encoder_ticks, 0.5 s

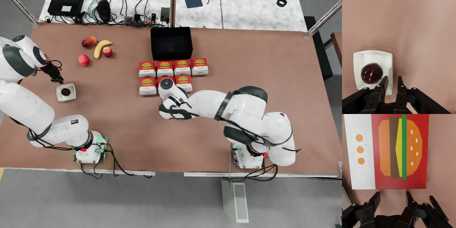R joints 88 37 -25 -112 23 145 152, 270 25 21, 1 -1 -100, -98 21 -1, 60. L joints 20 15 11 -131 -2 137 -74, 413 794 81, -15 -4 -99, 95 27 -15, 25. Camera -143 -2 1133, 30 0 -95, 3 -100 1
3051,2468,1760,772,2313,3702,3776,60,2275,2216,2172,562,2027,3612,1211,25

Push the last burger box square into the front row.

3073,2358,1767,587,2301,3791,3549,60,2282,2263,2166,536,2012,3686,1226,24
